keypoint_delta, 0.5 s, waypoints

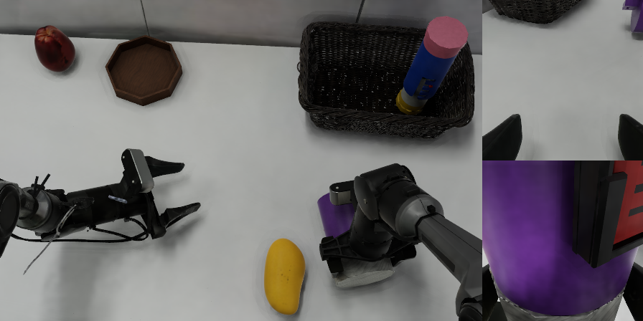R 189 895 228, 4 98 -19, 98 0 18, 89. L -94 907 361, 86 38 35, 37 1 -93, 70. Camera 951, 0 91 41, 100 0 0

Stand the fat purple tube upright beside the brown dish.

R501470498511501502489501497 L500500500502500496498500504
